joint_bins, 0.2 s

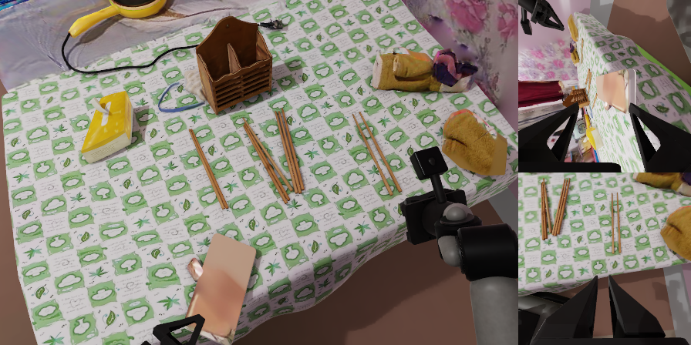R joints 20 44 27 -137 24 72 -30, 417 -343 111, 56 15 -81, 26 -97 0, 17. L joints -17 66 -98 -127 -64 41 17, 215 32 78, 69 -57 -44, -36 26 -90, 79. Camera 116 -73 809, 47 -1 -88, -2 -100 0

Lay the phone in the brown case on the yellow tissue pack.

128 128 128 128 128 128 128 50 212 147 207 115 75 97 129 216
